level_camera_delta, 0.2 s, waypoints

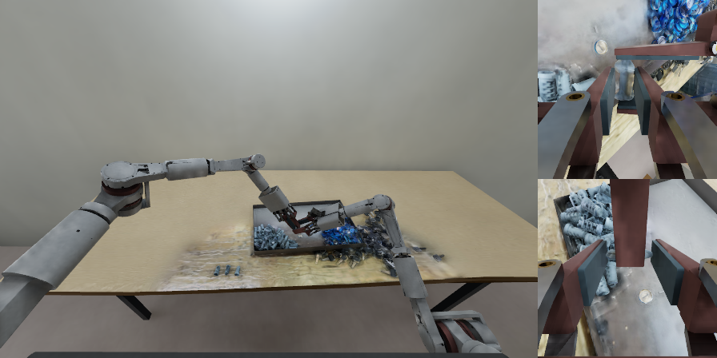R 118 593 485, -71 66 24, 32 0 95, 38. L 107 590 489, 58 79 -18, 75 -61 -26, 15. Base. Head 0 36. Camera 679, 0 59 81, 100 0 0

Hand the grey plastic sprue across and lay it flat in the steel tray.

R500500500500500500492 L501499499499499500512 B500500500 E500499
